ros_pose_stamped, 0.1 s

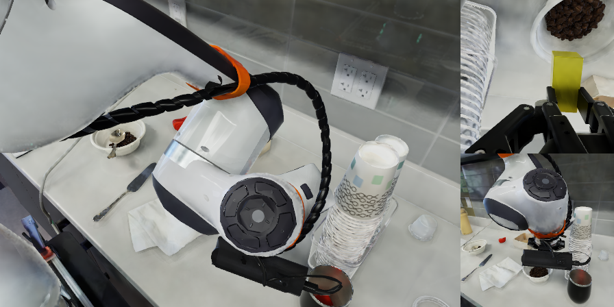R 415 -129 172, 55 30 -78, -40 91 6, 28. Camera 76 -346 695, 51 51 -69, 70 -71 0
pose: {position: {x: 0.4148, y: -0.1287, z: 0.1721}, orientation: {x: -0.184, y: 0.925, z: 0.098, w: 0.318}}
gripper: {position: 0.0281}

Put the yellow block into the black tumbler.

pose: {position: {x: 0.3988, y: -0.1626, z: 0.1919}, orientation: {x: -0.215, y: 0.891, z: 0.121, w: 0.381}}
gripper: {position: 0.0004}
